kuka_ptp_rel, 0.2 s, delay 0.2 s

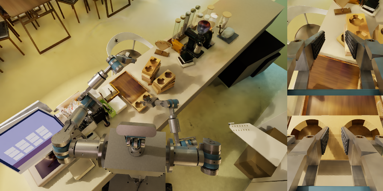R joints 123 -98 -101 -76 23 76 -34, 534 0 46, 42 50 -76, 76 -65 -1, 24. L joints -150 -94 133 -71 -23 75 -22, 766 100 330, 64 -31 -70, -43 -90 0, 41. Camera -162 -34 1406, 48 2 -87, 7 -100 2

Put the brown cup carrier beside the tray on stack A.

R: PTP_REL {A1 1.11, A2 -0.16, A3 0.04, A4 -0.94, A5 -0.06, A6 1.85, A7 0.93}
R: GRIP(20.5)
L: GRIP(41.6)
